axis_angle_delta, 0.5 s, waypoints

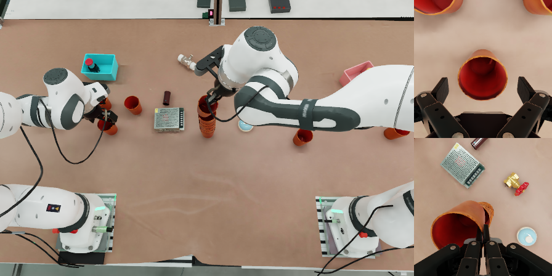R 365 18 291, 9 28 -95, 69 -71 -14, 5. L 362 484 92, 1 0 -100, -11 -99 0, 88. Camera -39 29 1061, 32 2 -95, 1 -100 -1

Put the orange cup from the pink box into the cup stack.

right position: -0.6 -0.6 -1.1; rotation: 0.72 0.42 0.56 1.0; gripper: 0.0
left position: 0.3 0.0 -1.7; rotation: 0.00 -1.00 -0.07 0.7; gripper: 8.9
